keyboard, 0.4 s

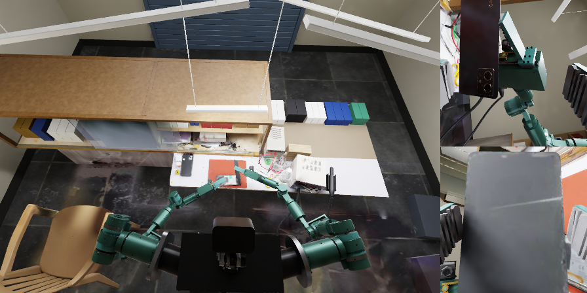R 128 1381 578, -81 29 51, 44 88 18, 75. L 28 1350 488, 88 -9 47, -2 -99 -16, 79. Camera 1528, 1 88 47, 100 -1 0

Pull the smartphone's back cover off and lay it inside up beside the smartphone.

R> d13 f15 w6 q1 l11 x11 L> a4 s2
